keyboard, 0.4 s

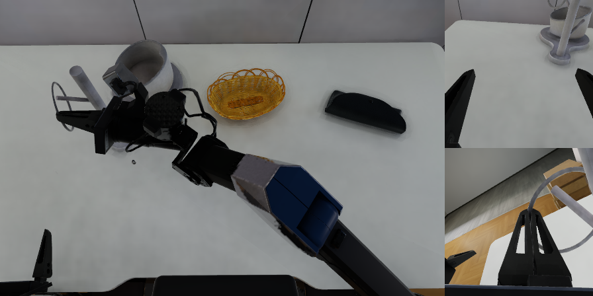R -258 465 261, -98 -14 10, 2 50 86, 4. L -337 544 76, -4 1 100, 100 -5 4, 97. Camera 670, 0 91 40, 100 0 0

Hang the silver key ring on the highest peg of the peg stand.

R> d12 f15 w7 x4
